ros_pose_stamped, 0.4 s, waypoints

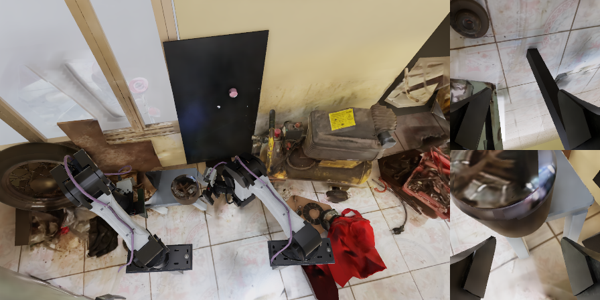R 324 101 199, 26 89 -38, 94 -32 -11, 86. L 177 369 313, 3 -25 -97, 10 -96 26, 87. Camera -112 34 1413, 46 -3 -89, -4 -100 1
right_pose: {position: {x: 0.3238, y: 0.1015, z: 0.1986}, orientation: {x: -0.695, y: -0.457, z: -0.424, w: 0.358}}
right_gripper: {position: 0.0864}
left_pose: {position: {x: 0.1767, y: 0.3685, z: 0.3126}, orientation: {x: 0.990, y: 0.053, z: 0.009, w: 0.129}}
left_gripper: {position: 0.0870}

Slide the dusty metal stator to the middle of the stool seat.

right_pose: {position: {x: 0.2954, y: 0.0925, z: 0.1939}, orientation: {x: -0.694, y: -0.479, z: -0.439, w: 0.311}}
right_gripper: {position: 0.0870}
left_pose: {position: {x: 0.1687, y: 0.4023, z: 0.2968}, orientation: {x: 0.984, y: 0.175, z: 0.033, w: -0.006}}
